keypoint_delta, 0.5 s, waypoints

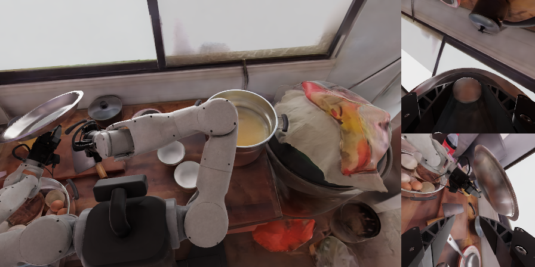R -426 729 508, -72 56 40, -12 -68 72, 48. L -616 793 621, 21 -15 97, -87 42 25, 51. Camera 1073, 0 80 60, 100 0 0

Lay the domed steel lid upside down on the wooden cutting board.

R492486496528514527495490500 L509531512574471482506529495
